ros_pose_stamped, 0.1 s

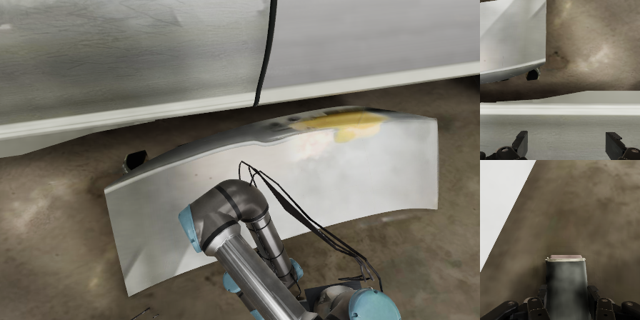R 196 -237 21, 15 -48 -86, -95 -31 0, 48. L 371 412 883, 49 -1 -87, -2 100 -2, 87. Camera 74 -6 1432, 39 -14 -91, -16 -98 8
right_pose: {position: {x: 0.1964, y: -0.2369, z: 0.0214}, orientation: {x: 0.782, y: -0.566, z: 0.210, w: 0.154}}
right_gripper: {position: 0.0483}
left_pose: {position: {x: 0.3710, y: 0.4118, z: 0.8832}, orientation: {x: -0.012, y: 0.967, z: -0.008, w: 0.256}}
left_gripper: {position: 0.0873}

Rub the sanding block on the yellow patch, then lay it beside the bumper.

right_pose: {position: {x: 0.1966, y: -0.2372, z: 0.0344}, orientation: {x: 0.782, y: -0.566, z: 0.210, w: 0.155}}
right_gripper: {position: 0.0079}
